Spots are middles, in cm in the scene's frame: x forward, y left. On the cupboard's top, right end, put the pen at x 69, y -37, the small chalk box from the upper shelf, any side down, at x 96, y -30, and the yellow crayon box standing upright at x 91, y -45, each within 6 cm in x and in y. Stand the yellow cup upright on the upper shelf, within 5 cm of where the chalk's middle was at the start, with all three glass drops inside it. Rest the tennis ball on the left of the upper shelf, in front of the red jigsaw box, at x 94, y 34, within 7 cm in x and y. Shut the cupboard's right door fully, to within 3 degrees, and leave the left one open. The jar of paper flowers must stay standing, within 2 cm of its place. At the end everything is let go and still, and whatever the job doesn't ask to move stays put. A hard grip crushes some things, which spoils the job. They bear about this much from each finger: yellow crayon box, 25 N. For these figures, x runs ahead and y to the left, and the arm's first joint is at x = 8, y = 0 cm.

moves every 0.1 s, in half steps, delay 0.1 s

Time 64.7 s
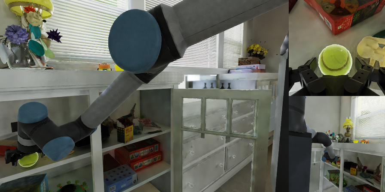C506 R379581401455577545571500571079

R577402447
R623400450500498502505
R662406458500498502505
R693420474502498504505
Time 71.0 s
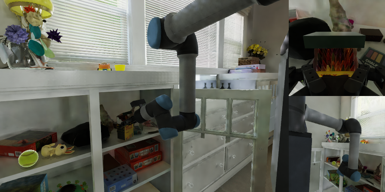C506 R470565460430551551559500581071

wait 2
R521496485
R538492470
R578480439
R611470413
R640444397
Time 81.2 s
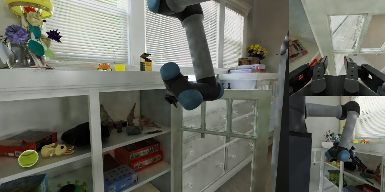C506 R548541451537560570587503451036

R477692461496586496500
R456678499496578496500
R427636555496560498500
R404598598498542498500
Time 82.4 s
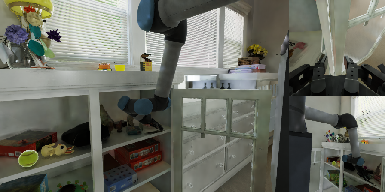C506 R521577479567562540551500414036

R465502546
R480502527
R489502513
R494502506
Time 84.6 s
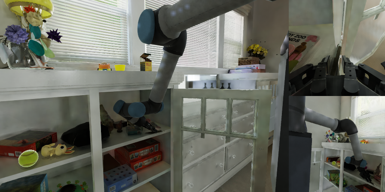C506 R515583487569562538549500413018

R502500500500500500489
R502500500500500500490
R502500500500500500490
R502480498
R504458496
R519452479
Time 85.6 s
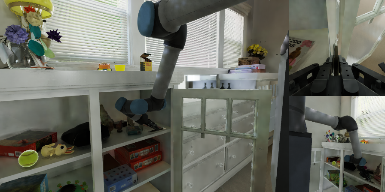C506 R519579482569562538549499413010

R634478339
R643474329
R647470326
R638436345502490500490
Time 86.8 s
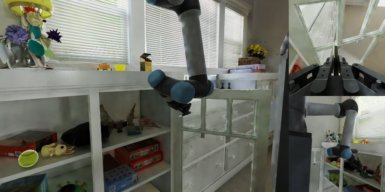C506 R553543449556562555571499429010

R487252573502442500490
R487252575502442500490
R487252573502442500490
R485252573502442500490
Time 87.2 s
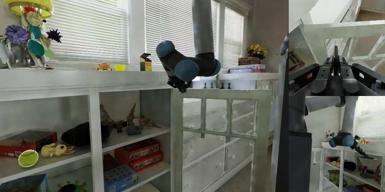C506 R552514458541562566585499448010

R485254573502442500490
R482260587502444500490
R476268600502444500490
R464314633502454500490
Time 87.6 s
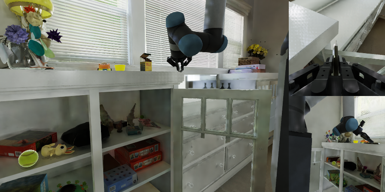C506 R550485467524562574595499470010

R452358661502464500490
R445428672502478502490
R439486674502486502490
R441540648502494502490
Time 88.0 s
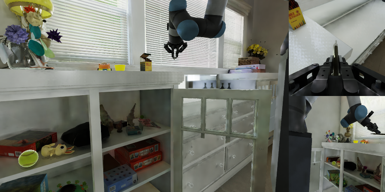C506 R545468485512562577599500485010

R444584622
R454598589
R458602567
R471588542
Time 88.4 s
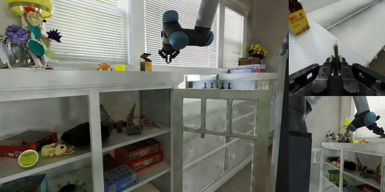C506 R538475501510562578599500487010

R480572525
R487548513500498500514
R490530507500498500514
R492514503500498500514
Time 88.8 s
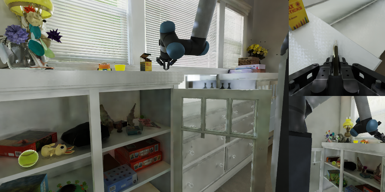C506 R536485505510562578599500487010

R492506501500500500514
R494502500502500500511
R494500500
R494498500
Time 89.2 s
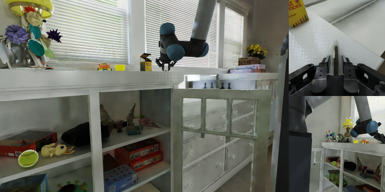C506 R536486505510562578599500487024

R496498500
hold
hold
hold
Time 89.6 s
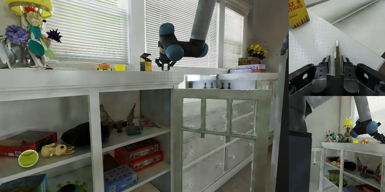C506 R535486505510561578599500488024

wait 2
R499482482
R498466464
R493432426
R489406392
R491396352498500500506
R491394322498500500506
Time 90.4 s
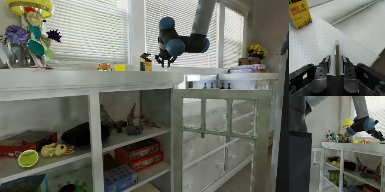C506 R534479498510561578599500488024

R492422306500496500506
R489452296500494500506
R485520321502488500500
R478578347502484500500
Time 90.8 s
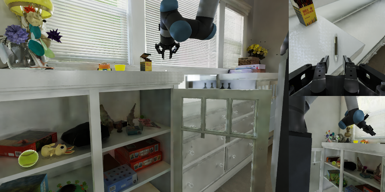C506 R533470476509562578599500489030

R473634388504478500500
R471674418504476500500
R468702438504474500500
R467718450504472500500
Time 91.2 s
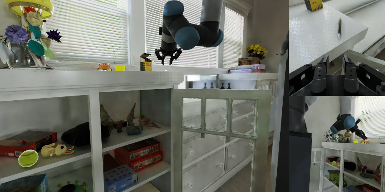C506 R530483461503560580600500496030

R467728454504470500500
R465732458504470500500
R460734464504470500500
R456734471504472500500
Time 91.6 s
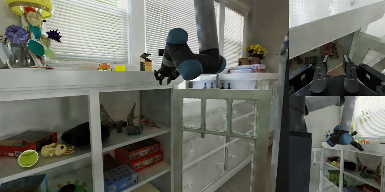C506 R525510456493559580600500508030

R437728494504474500500
R423720517502478500500
R399698553502482500500
R381678580502486500500
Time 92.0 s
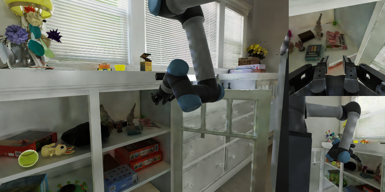C506 R518537455485558580598500519030

R366654605500492500500
R358634623
R360616625
R366602625
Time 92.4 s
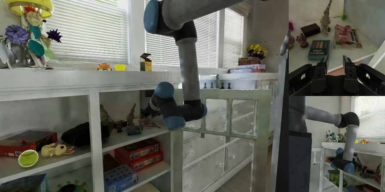C506 R503557467481557580597500523030

R381586610
R398572597
R420556573
R439544556
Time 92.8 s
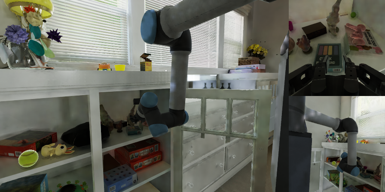C506 R489567481481557580597500523030

R460530537
R477518521
R489512511
R494506504
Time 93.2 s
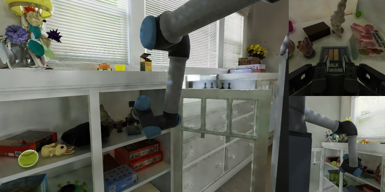C506 R483571486481557580597500523030

R498506500
R500504498
hold
hold
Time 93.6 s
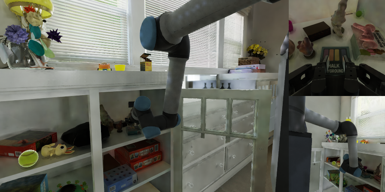C506 R482572487481558580597500523030

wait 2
R493502522
R489504547
R479504577
R474506602500498500500
R473506614
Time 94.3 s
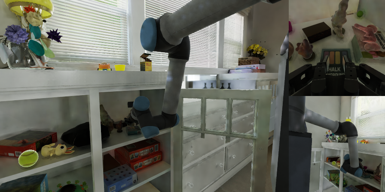C506 R481573491481558579597500523030

R473508618
R478524598
R485538577
R493542549
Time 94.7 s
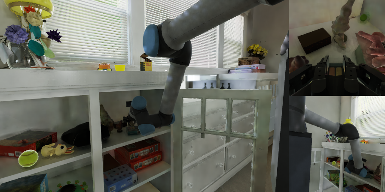C506 R477574503480558579597500524030

R500542528
R508528501
R513516483
R518506467
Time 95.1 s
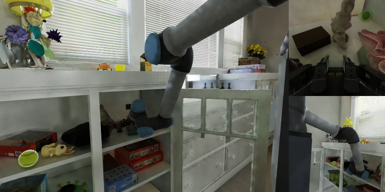C506 R476579507480558579597500524030

R521500457
R523498450
R521494449
R521494447
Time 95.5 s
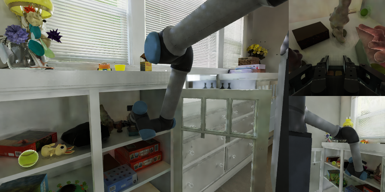C506 R479580502480558579597500524030

R521494447
R521494445
R521494445
R519494445
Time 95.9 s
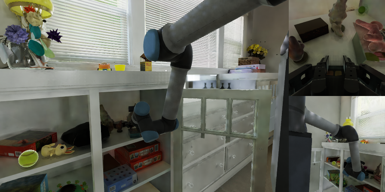C506 R482580495481558579597500524030

R519494445
R517494449
R517494453
R512494467
